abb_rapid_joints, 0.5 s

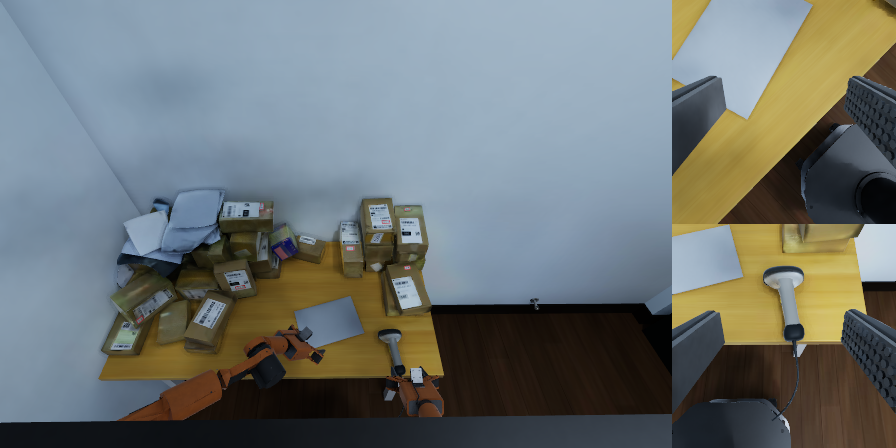R joints 82 -97 -93 -71 -17 23 13, 352 -208 220, 65 0 -76, 0 -100 0, 72. L joints -94 -96 139 -55 5 33 -9, 449 60 174, 35 -36 -86, -70 -71 1, 73. Torso joints 360. Base. Camera 59 1 1181, 66 -1 -75, -1 -100 0
T_ROB_R: MoveAbsJ [81.9,-96.8,-92.9,-70.9,-17.2,22.8,12.5], vmax, fine, tool0;
T_ROB_R: g_MoveTo 72.4;
T_ROB_L: MoveAbsJ [-94.3,-96.5,139.4,-55.1,5.4,32.7,-8.5], vmax, fine, tool0;
T_ROB_L: g_MoveTo 72.6;
Set_torso [360.0];
Set_base [0.0,0.0,0.0];

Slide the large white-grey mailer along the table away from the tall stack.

Set_base [24.1,-0.6,0.0];
